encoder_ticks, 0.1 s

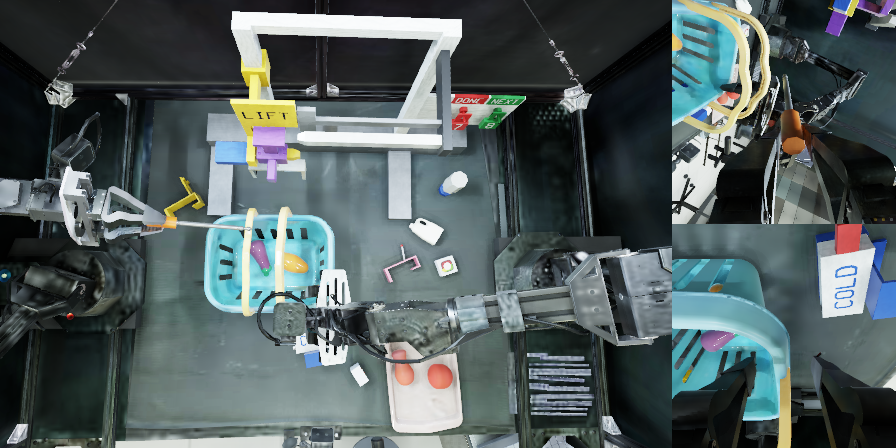R joints 8 11 12 -10 37 16, -53 22 145, 2 51 -86, -100 2 -2, 43. L joints 72 -51 53 -70 73 -24, 88 245 315, -4 -95 -32, 34 -32 89, 16. Camera 1 -1 899, 14 -3 -99, 0 -100 3
2136,2171,2184,1933,2464,2230,43,2863,1466,2651,1248,2884,1778,16

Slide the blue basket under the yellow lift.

2131,2211,2174,1932,2431,2234,44,2861,1482,2655,1241,2888,1778,0
